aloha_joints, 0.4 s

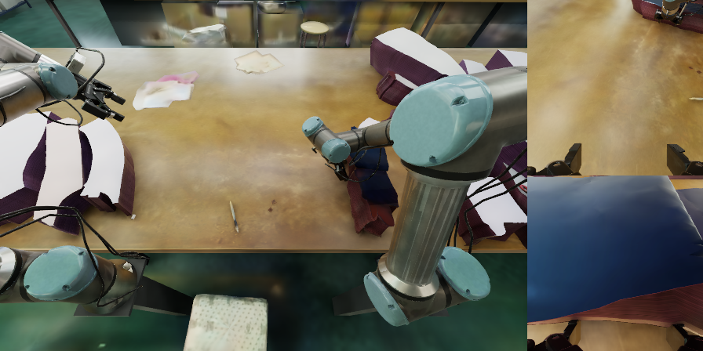R joints 106 -64 116 -124 -125 -62, 449 -367 12, -8 -62 -78, -99 12 0, 88. L joints 91 -96 111 -118 -125 -112, 480 460 306, 19 -58 -79, -95 -32 0, 88. Camera -112 -2 762, 58 0 -81, 0 -100 0
[1.596, -1.677, 1.942, -2.059, -2.186, -1.949, 1.00, 1.850, -1.117, 2.019, -2.170, -2.189, -1.075, 1.00]

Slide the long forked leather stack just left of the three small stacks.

[1.596, -1.677, 1.942, -2.059, -2.186, -1.949, 1.00, 1.796, -1.159, 2.115, -2.290, -2.218, -1.194, 0.99]
